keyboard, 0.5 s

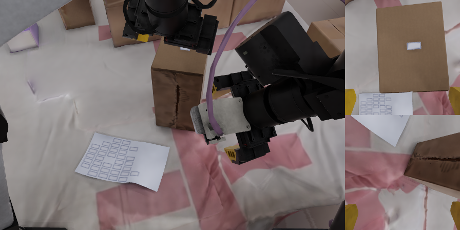R 91 382 272, -42 83 35, -27 -49 83, 94. L -2 288 385, 5 87 48, 97 7 -23, 93. Camera 554, 0 80 60, 100 0 0

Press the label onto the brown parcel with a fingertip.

L> f1
